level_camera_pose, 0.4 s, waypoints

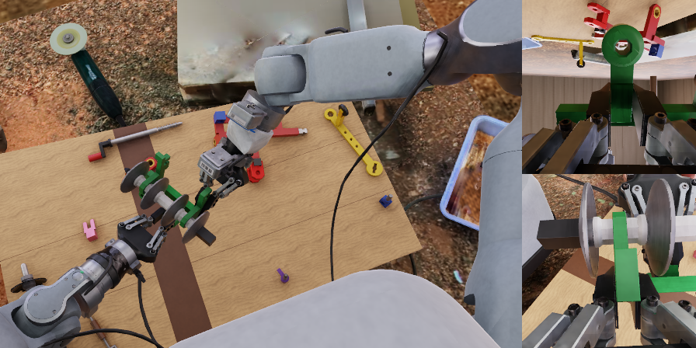R -116 871 218, -52 57 -64, -78 0 63, 10. L -167 918 236, 57 42 70, -77 0 63, 16. Camera 1213, 0 95 32, 100 0 0
R471718305448557436422500563010 L458729309557542570423500563016

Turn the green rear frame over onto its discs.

R471718305448557437423500564000 L458729309557542570423500563029
